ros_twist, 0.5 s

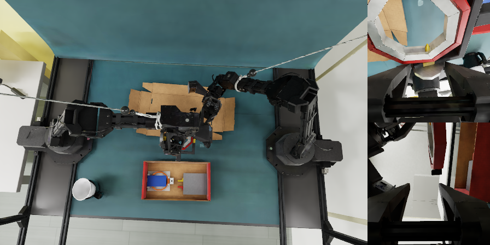R 49 -83 161, -92 38 3, -1 7 -100, 40. L 1 56 170, -10 49 -87, -99 1 12, 46. Camera -151 -23 1026, 24 1 -97, 5 -100 0

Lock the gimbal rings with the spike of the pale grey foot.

right_twist: {linear: {x: 0.004, y: -0.108, z: 0.054}, angular: {x: 0.02, y: 0.00, z: 0.00}}
right_gripper: {position: 0.040}
left_twist: {linear: {x: -0.008, y: -0.015, z: -0.003}, angular: {x: -0.09, y: 0.00, z: -0.21}}
left_gripper: {position: 0.000}
